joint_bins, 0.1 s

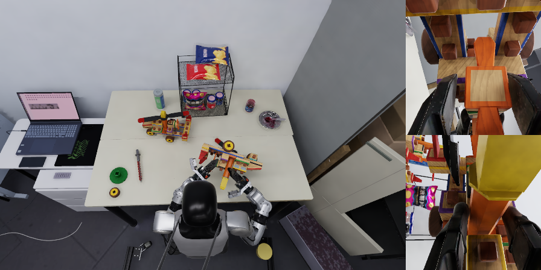R joints 3 -22 -35 -20 -49 -67 5, 238 -135 222, 66 71 25, -36 0 93, 29. L joints -16 1 -20 -29 -94 25 19, 280 -73 230, 63 -75 22, -31 3 95, 45. Camera -157 8 1169, 53 -2 -85, -1 -100 2

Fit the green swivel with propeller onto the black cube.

128 128 128 128 127 128 128 0 128 128 128 128 128 128 127 139
